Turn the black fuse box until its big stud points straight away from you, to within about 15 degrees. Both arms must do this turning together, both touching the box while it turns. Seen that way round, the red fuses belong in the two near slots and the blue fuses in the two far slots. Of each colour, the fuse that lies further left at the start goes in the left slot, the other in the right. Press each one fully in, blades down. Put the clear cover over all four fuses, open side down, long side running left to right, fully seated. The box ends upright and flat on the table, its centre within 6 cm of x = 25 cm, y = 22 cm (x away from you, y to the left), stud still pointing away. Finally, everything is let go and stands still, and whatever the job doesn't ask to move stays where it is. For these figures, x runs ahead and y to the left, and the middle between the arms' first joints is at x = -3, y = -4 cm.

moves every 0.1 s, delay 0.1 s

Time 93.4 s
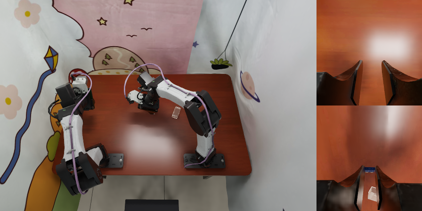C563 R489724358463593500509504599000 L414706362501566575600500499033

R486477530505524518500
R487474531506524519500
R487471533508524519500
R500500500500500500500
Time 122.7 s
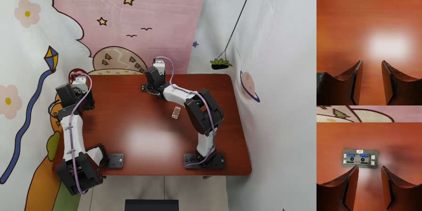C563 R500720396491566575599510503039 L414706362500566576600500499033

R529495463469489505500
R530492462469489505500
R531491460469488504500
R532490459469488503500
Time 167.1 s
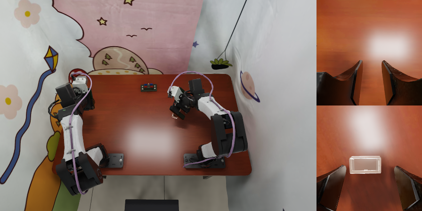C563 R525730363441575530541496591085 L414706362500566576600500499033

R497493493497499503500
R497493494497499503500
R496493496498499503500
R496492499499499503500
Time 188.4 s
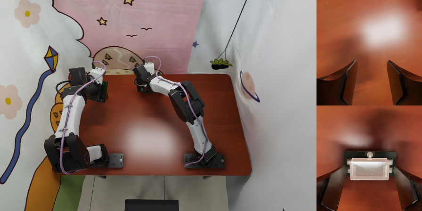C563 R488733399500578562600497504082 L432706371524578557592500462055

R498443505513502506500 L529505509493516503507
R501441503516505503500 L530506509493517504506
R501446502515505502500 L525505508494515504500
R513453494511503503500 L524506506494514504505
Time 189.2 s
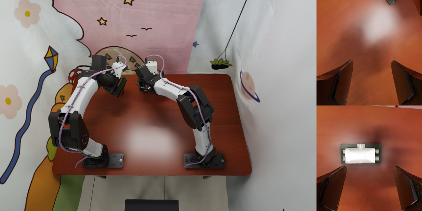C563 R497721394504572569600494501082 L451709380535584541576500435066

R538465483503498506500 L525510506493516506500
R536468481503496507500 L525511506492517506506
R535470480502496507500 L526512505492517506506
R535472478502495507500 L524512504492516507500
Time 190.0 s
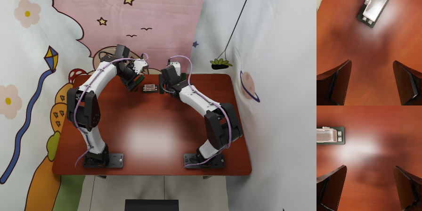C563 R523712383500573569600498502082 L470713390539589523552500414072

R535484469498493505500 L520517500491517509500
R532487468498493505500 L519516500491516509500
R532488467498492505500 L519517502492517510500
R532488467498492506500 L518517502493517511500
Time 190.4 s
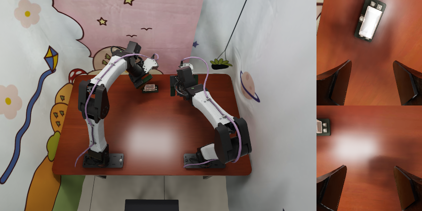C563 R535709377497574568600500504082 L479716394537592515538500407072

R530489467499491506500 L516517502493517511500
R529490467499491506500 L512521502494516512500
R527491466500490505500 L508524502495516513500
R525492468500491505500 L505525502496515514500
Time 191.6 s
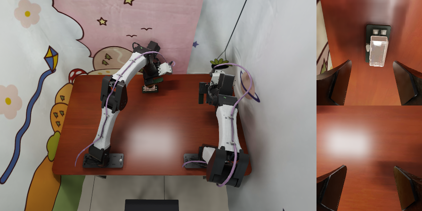C563 R566705364498574567600501501082 L490727402525597506509504401072

R501498488506500500500 L494513490494503506500
R499500489507501500500 L494511490494503506500
R501497493509502499500 L494510490494503505500
R504493498511503498500 L494511490494502505500
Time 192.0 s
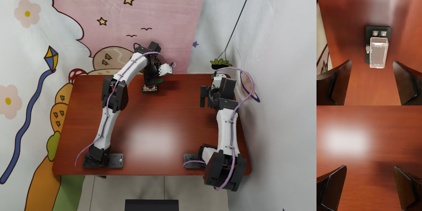C563 R567708360499575566600501500082 L490727402524597506508504400072

R506492500512504497500 L494511489494502505500
R506489502511503497500 L494510490495502505500
R505487503510503498500 L496506492496501504500
R504485504509502499500 L498502496
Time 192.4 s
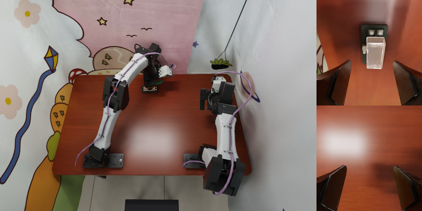C563 R567710359502573569600499499082 L488730400520598501506500400072

R502486503508502500500
R502487502508501500500
R501487502508501500500
R501489502507501500500
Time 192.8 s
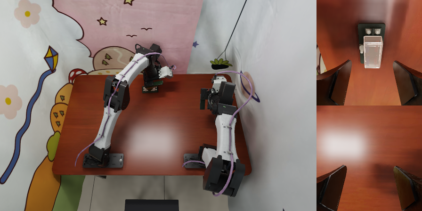C563 R568708360504570571600498497082 L488730399519598500506499400072

R500493502504501501500
R500498501
hold
R498500500
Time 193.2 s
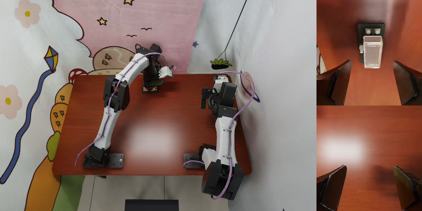C563 R569706360505567574600498496082 L488730399519598500506499400072

R497501500
R498501500
R498501500
R498500500
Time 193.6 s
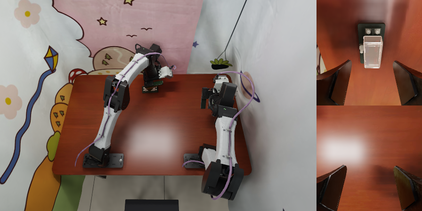C563 R569707360504568574600498496082 L488730399519598500506499400072

hold
hold
hold
hold
hold
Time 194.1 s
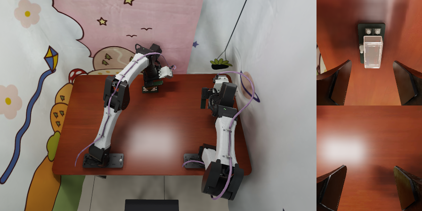C563 R568706360504567574600499496082 L488730399519598500506499400072

L503506504502501499500
L507512509504501498500
L506518508503501498500
L504525504
L502527500
L501525499
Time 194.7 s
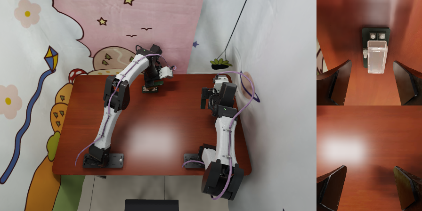C563 R568706360504567574600499496082 L489734400520598501506500400072

L502517501
L503514502
L503512502501501499500
L502512501
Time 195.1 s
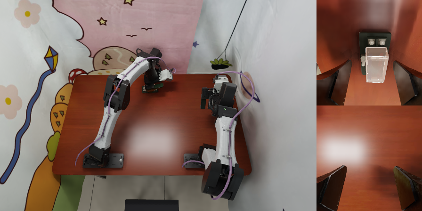C563 R568706360504567574600499496082 L489737401520598502506501400072

L500514498
L499516496498501501500
L499516495
L500512496
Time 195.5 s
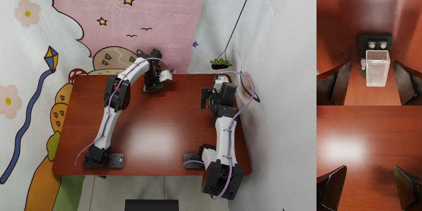C563 R568706360504567574600499496082 L489740400520598501506500400072

L500509497
L500507497
L500507498
L500507497
L500506497
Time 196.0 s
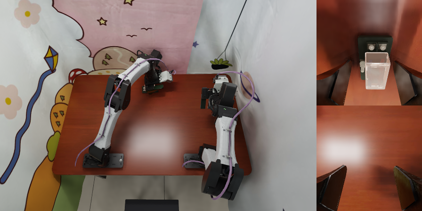C563 R568706360504567574600499496082 L489741400520598501506499400072

L501504498
L500504498
L500504497
L500504497499501500466
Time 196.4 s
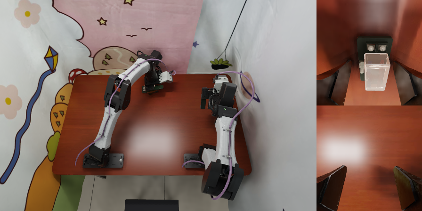C563 R568706360504567574600499496082 L489741400519598501506500400072

L500504497499501500466
L500504497499501500479
L500504497499501499491
L501504497499501499491
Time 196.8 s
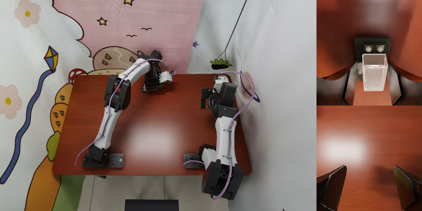C563 R568706360504567574600499496082 L489741400519598501506500400048

L500504497499501499491
L499494495498501500490
L497485492496501501490
L499477501501502498490
L500468509505502496490
L489470502506502496490
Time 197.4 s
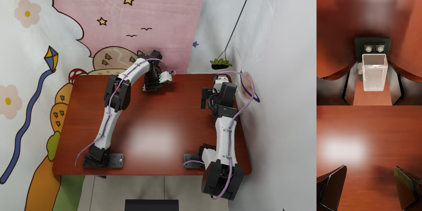C563 R568706360504567574600499496082 L488741400519598500505499400048

L478469493505503496490
L476469491505502496490
L472468492506501495490
L472471493506501495490
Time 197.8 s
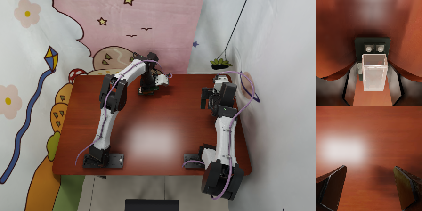C563 R568706360504567574600499496082 L481739394517598498503498400048

L470474488505502495490
L470474487506502495490
L469475487506502495490
L471475487506503495490
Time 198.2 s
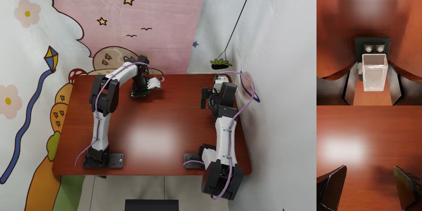C563 R568706360504567574600499496082 L469739386516599496502495400048

L471476488506503495490
L470478487506503495490
L471479486506503495490
L470480485506503495490
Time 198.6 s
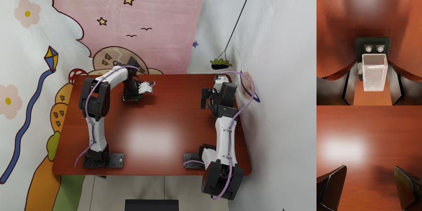C563 R568706360504567574600499496082 L458737379516599495501495400048

L469480485506503495490
L470482486505503496490
L469482485505503496490
L469484484505503496490
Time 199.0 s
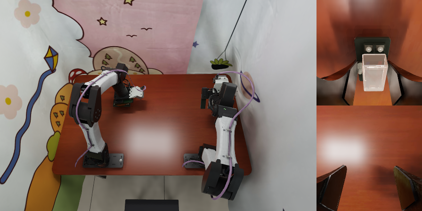C563 R568706360504567574600499496082 L447736372517598495500495400048

L471484484505503496490
L471485487507502496490
L474487491508502496490
L481488495507501497490
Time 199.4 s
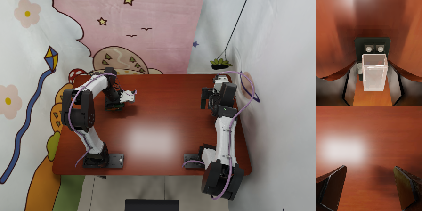C563 R568706360504567574600499496082 L436736365518598496500496400048

L488493500507501497490
L493498503507501497490
L496497502507501497490
L498497503506501497490
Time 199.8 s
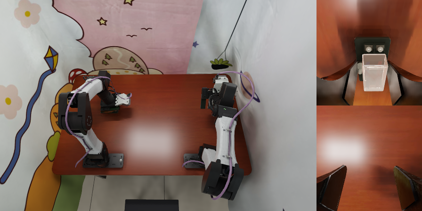C563 R568706360504567574600499496082 L432738363518598497499497400048

L501496504505500497490
L501497503505500497490
L501498502504499497490
L501499501503499497490
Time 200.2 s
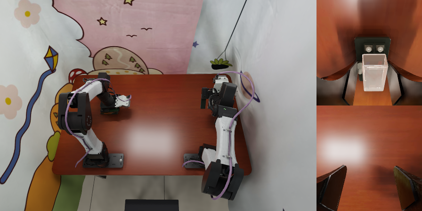C563 R568706360504567574600499496082 L432740363518598498498498400048

L501499502503499497490
L501498503503499498490
L501499501502499498490
L501501499501499498490
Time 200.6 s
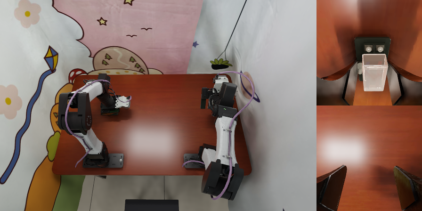C563 R568707360504568574600499496082 L432741363518598498498499400048

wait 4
L501497501502499498526
L501493503504499498526
L501488505506499497519
L501482507508500497500
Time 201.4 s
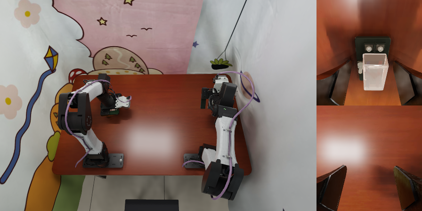C563 R568707360504568574600499496082 L432741363518598499498499400072

L501474509512500497500
L501467511514500497500
L501463502512500497500
L501462492508500497500
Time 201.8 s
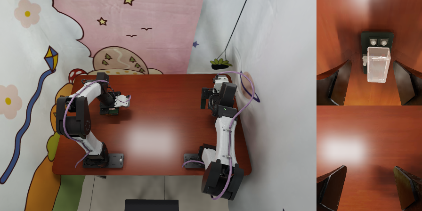C563 R568707360504568574600499496082 L432735366518598509498509400072

L498456491505501497500
L495451492503502497500
L479444504505500497500
L465437515509498498500
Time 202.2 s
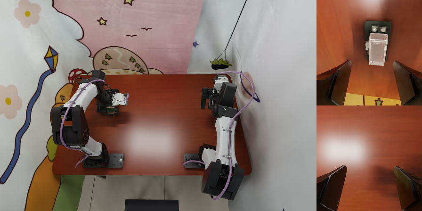C563 R568707360504568574600499496082 L429724366519597513497514401072

L471451510508499498500
L487468500504501498500
L502483492501503497500
L506485494501503497500
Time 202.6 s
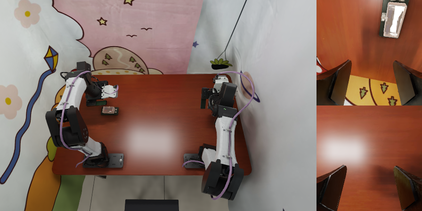C563 R568707360504568574600499496082 L420716369518597518500518402072

L505485497503502497500
L505484498503501498500
L503485500503501498500
L502488501503500499500
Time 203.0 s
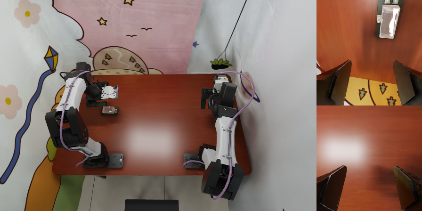C563 R568707360504568574600499496082 L421713368520596518499519402072

L501494501
hold
hold
hold
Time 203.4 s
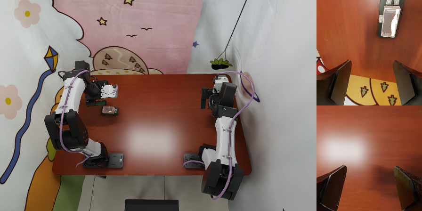C563 R568707360504568574600499496082 L422712368521596520499520402072

hold
hold
hold
hold
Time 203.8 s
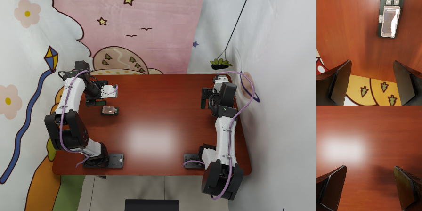C563 R568707360504568574600499496082 L422712368521596520499520402072

hold
hold
hold
hold
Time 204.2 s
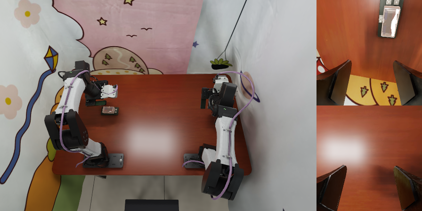C563 R568707360504568574600499496082 L422712368521596520499520402072

hold
hold
hold
hold
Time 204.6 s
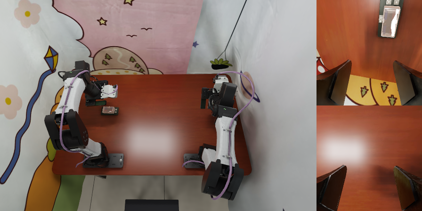C563 R568707360504568574600499496082 L422712368521596520499520402072

done
